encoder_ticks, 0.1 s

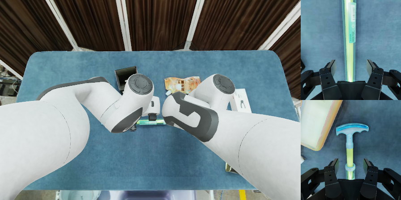R joints 11 12 3 -140 29 151 28, 467 -111 78, -2 24 -97, -100 -10 0, 50. L joints -4 13 -18 -138 21 143 0, 446 90 77, -3 17 -99, -99 -10 1, 59. Camera 230 -7 838, 38 3 -93, 8 -100 0
2173,2189,2077,453,2375,3769,2363,50,2003,2199,1847,482,2288,3680,2050,59

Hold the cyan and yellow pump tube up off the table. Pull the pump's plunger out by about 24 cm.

2168,2215,2088,467,2397,3781,2339,50,1995,2227,1854,497,2307,3691,2029,60
